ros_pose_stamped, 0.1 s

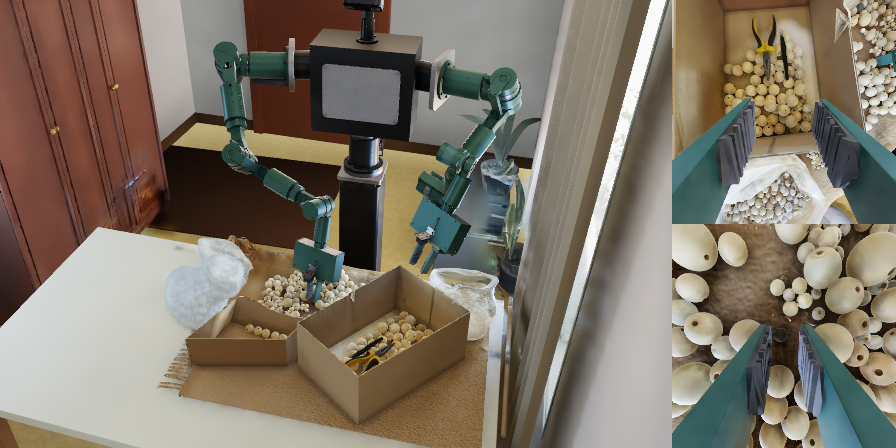R 401 -56 32, 27 -7 -96, -34 -94 -2, 19. L 465 265 263, 34 -32 -88, -68 -73 1, 40. Camera 1853 384 1335, -80 -20 -56, -24 97 0
right_pose: {position: {x: 0.4010, y: -0.0560, z: 0.0321}, orientation: {x: 0.975, y: -0.172, z: 0.140, w: 0.013}}
right_gripper: {position: 0.0186}
left_pose: {position: {x: 0.4654, y: 0.2650, z: 0.2631}, orientation: {x: 0.904, y: -0.353, z: 0.224, w: 0.092}}
left_gripper: {position: 0.0398}

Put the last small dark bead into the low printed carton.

right_pose: {position: {x: 0.4009, y: -0.0559, z: 0.0321}, orientation: {x: 0.975, y: -0.172, z: 0.140, w: 0.014}}
right_gripper: {position: 0.0183}
left_pose: {position: {x: 0.4640, y: 0.2646, z: 0.2607}, orientation: {x: 0.904, y: -0.354, z: 0.220, w: 0.091}}
left_gripper: {position: 0.0402}
